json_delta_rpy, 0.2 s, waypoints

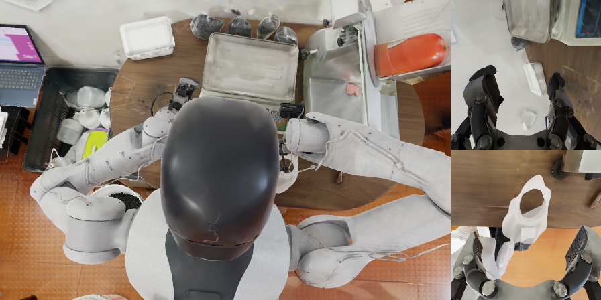R 293 -202 210, 17 1 -99, 5 -100 -1, 120. L 461 120 217, 84 -23 -49, -47 11 -87, 67. Camera -33 -24 1198, 30 2 -95, 9 -100 1

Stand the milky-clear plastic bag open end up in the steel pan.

{"right": {"position": {"x": -7.6, "y": 1.2, "z": -24.2}, "rotation": {"roll": 0.1, "pitch": 0.7, "yaw": -0.3}}, "left": {"position": {"x": -3.0, "y": 36.4, "z": -1.3}, "rotation": {"roll": 0.4, "pitch": -1.5, "yaw": -1.0}, "grip": 0.55}}
